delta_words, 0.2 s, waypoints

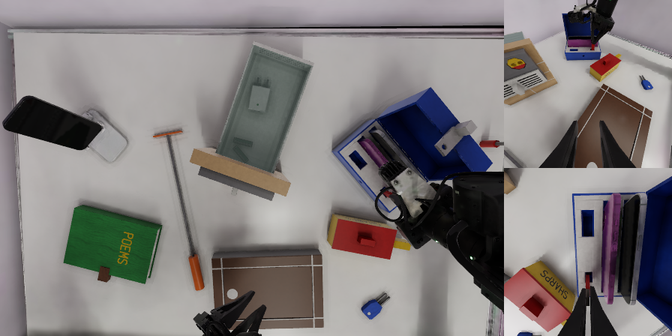R 269 511 -101, -16 97 19, 76 0 65, 6. L -7 443 -278, 67 56 48, 60 -3 -80, 29. Camera 599, -2 100 -8, 100 2 0

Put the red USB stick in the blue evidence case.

R left 1 down 11 away 2 tipnear 1 close 6 L right 0 tipaway 0 open 1
